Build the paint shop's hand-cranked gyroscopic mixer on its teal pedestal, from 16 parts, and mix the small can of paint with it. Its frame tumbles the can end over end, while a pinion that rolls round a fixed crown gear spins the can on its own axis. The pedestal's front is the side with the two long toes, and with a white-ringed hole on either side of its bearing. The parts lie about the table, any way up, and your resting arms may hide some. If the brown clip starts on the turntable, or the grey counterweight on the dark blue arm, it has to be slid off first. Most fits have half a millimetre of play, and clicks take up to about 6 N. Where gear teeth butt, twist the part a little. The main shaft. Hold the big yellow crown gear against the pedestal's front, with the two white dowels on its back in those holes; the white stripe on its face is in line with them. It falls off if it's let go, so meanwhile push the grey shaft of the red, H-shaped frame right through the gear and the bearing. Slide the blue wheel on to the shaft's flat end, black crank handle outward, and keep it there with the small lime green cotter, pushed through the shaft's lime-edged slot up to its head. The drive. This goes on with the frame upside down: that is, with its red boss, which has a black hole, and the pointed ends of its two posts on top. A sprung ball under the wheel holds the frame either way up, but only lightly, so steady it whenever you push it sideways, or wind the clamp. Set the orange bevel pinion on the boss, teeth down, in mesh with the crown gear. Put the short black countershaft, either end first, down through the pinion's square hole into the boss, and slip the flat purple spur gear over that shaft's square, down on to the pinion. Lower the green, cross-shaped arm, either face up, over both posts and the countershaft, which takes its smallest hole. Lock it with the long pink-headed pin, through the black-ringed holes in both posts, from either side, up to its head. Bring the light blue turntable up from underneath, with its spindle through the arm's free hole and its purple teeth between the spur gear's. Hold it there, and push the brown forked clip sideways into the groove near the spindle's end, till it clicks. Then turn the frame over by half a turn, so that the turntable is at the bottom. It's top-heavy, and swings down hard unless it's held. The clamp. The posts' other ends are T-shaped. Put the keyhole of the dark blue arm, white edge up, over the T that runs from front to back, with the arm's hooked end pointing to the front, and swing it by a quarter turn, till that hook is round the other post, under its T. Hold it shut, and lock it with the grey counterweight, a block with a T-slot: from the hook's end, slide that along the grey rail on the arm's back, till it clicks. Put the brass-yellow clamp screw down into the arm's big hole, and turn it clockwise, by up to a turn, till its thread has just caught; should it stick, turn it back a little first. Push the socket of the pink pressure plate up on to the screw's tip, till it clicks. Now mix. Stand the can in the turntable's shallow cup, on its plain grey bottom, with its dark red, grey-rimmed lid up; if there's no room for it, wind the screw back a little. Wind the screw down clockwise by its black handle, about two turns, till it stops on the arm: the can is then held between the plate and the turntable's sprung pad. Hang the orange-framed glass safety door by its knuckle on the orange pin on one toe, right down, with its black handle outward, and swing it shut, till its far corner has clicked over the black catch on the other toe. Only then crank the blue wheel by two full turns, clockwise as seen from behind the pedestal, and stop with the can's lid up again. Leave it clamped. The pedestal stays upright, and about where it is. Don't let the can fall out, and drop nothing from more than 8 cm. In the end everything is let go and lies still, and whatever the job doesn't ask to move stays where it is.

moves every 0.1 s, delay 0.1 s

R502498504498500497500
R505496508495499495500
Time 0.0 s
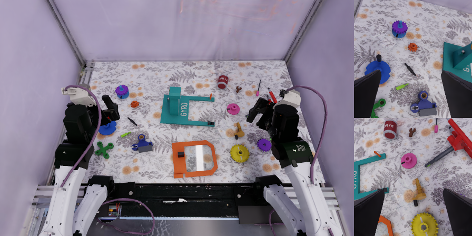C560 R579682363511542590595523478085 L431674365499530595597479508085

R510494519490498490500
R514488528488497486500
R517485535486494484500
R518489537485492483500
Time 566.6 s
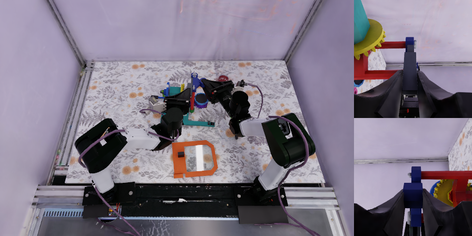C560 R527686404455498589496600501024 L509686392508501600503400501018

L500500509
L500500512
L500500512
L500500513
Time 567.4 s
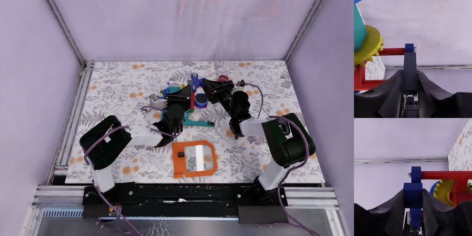C560 R527686405455498589497600501024 L510686397506500600504400500018

L500500509
L500500506
L500500505
L499500503
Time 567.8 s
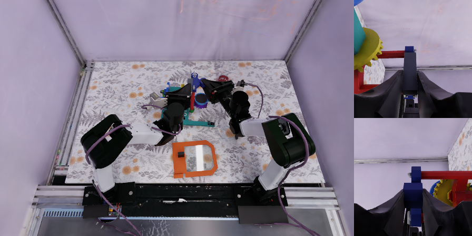C560 R527686404455498589497600501024 L510686398506500600504400500018

L499500503
L499500503
L499500503
L499500503
hold
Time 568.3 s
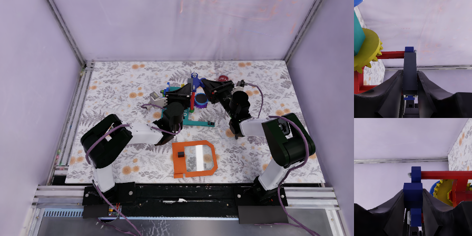C560 R527686404455498589497600501024 L510686399507500600504400500018

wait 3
L499500501
L500500502
R499500499 L499499503
R498500498 L498499504
R497500498 L497499503
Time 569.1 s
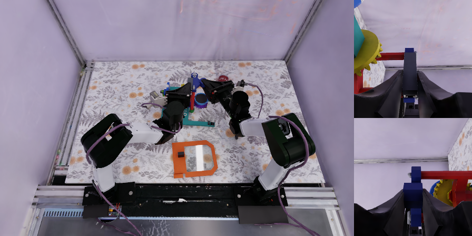C560 R527686404455498589497600501024 L510686400507501600504400500018

R496500497500498501490 L497499503500499499490
R495501496 L496499504
R494500495500497501490 L495499505500497499490
R493501494500496500490 L494499504500497499490
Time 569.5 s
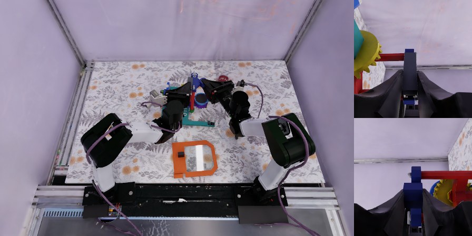C560 R527686404455498589497600501024 L510686401508501600504400500018

R492501494500496500490 L493499504500497499490
R492501493500496500490 L493499504500497499490
R491501493500495500490 L493499504500496499490
R491501493500495500490 L493499504500496499490
R491501493500495500490 L493499504500496499490
R491501493499495500490 L493499504500496499490
R492501493500495500490 L493499504500496499490
R492501493500495500490 L493499504500497499490
R491501493500495500490 L493499504500497499490
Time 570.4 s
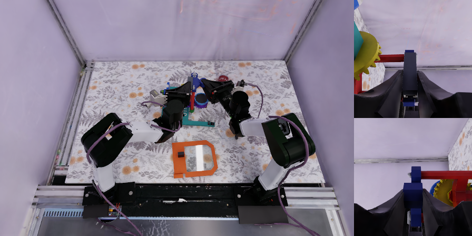C560 R527686404455498589497600501024 L510686401507501600503400501018

R491501493499495500490 L493499504500497500490
R491501493500495500490 L493499504501497500490
R491501493500495500490 L493499504501497500490
R492501493500495500490 L493499504501497500490
R492501493499495500490 L493500504500497500490
R491501493500495500490 L493500504500497500490
R491501493500495500490 L493500503500497500490
R492501493500495500490 L493499504501497500490
R499500498500498500490 L498499501501499499490
R507500504500502500490 L503498498501500498490
R507500504 L503499498
R507500504 L502499498
R506500503500501500530 L502499498501500499514
R506499503500501500530 L502499497501500499510
R506500503500501500528 L502499497501500499509
R515504510499507499500 L505493495502502498500
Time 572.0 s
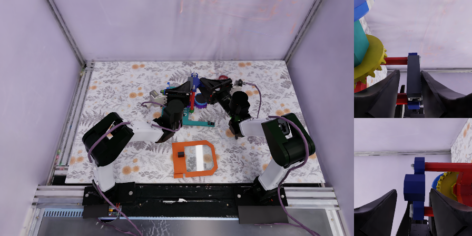C560 R521685400444496583496600502052 L509687402506502600504400502029

R528504520499515499500 L504493494502502498500
R528503521498516500500 L504493494502502498500
R526503520498515500500 L504493495502502498500
R524503513499513500500 L496496494504502498500
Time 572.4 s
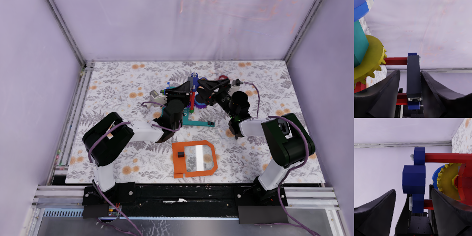C560 R523685401445496583496600502052 L509687402506502600504400502028

R522503506499511500500 L488498493506502498500
R524503498499509500500 L480500491508502498500
R524504492499507500500 L479500492509502500500
R524499489500507500500 L477501495508501501500
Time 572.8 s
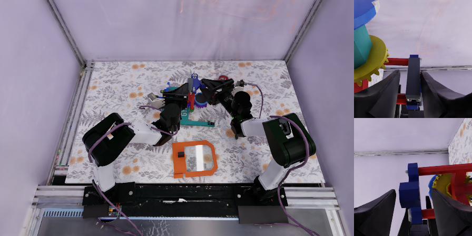C560 R528688402450499587497600499052 L506689399507497600502400497028

R520493490502505500500 L480499497507501501500
R516492491503504501500 L492487498508502497500
R514495491502504500500 L499484498507503496500
R513498491501503500500 L503484498506504496500
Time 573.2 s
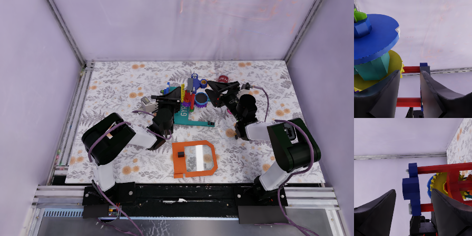C560 R533687400452499588497600499052 L499692399504496600507400495028

R512495490502503500500 L504484498506504495500
R512493491503503501500 L504485498505504495500
R512495492502503500500 L504486499505504496500
R509496494502503500500 L503488499504504496500
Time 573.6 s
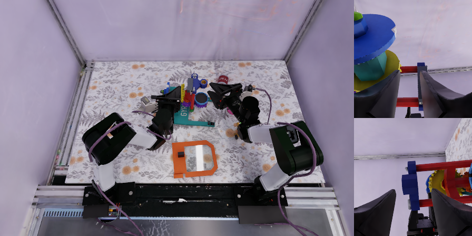C560 R535688398452499588497600499052 L500691399505493600505400493028

R508494496502503501500 L502491499503503497500
R506494496502503501500 L501494499502502498500
R505495497502503500500 L501497499
R506495497502504500500
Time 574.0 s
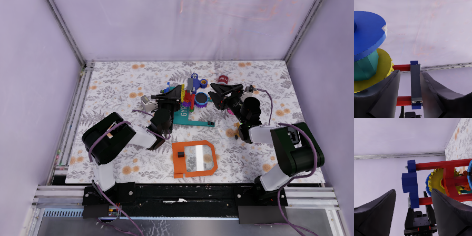C560 R535687397452499587497600499052 L500688398507490599502401490028

R506495497502504501500
R505495498502504501500
R504497500502503500500
R503497502
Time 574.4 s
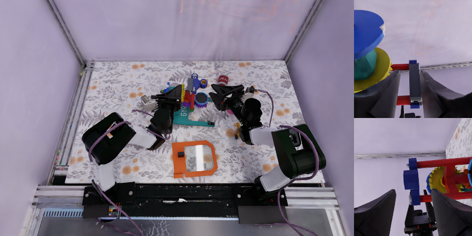C560 R536687396453498588497600500052 L500688398508490599502401490028

R502498501
hold
hold
hold
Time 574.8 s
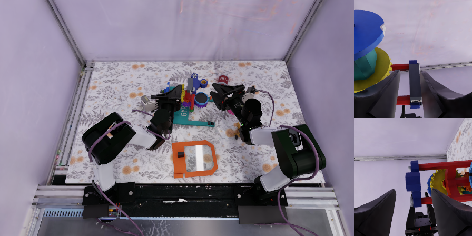C560 R537686396454497589496600501052 L500688398508490599502401490028

hold
hold
hold
R503504505498502497500 L490497500499497502500
R506507510497505494500 L481494501499495504500
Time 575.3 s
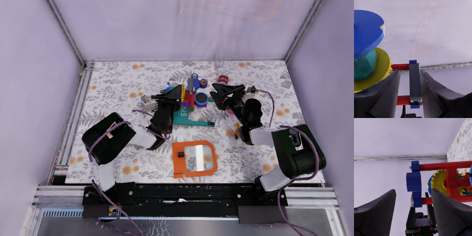C560 R537686396454497589497600502052 L500688398508490599502401490028

R511512516496508490500 L467490500499492508500
R515515521494511487500 L457481500500490510500
R517513523494511486500 L454477498500490510500
R519513524494512485500 L454481497499489512500
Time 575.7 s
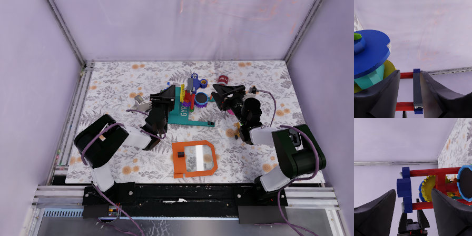C560 R540690399461504592506600498052 L490686399501492600510401492028

R521514522493512484500 L454488495498489513500
R520515520492511484500 L456495495496489514500
R520515518491511482500 L456503502495488516500
R520515517491511481500 L457507510494488517500
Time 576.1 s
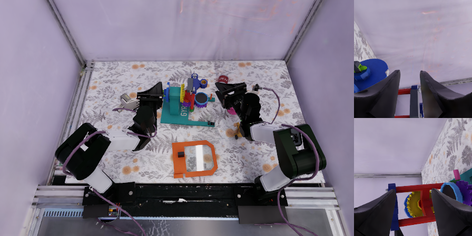C560 R544694404470513594518598492052 L478683398492493599519402494028

R517513513492509483500 L466510512495490515500
R509511508492506483500 L470516517494490514500
R500510503492503482500 L474517522495491514500
R494507500492501482500 L474520527494491513500
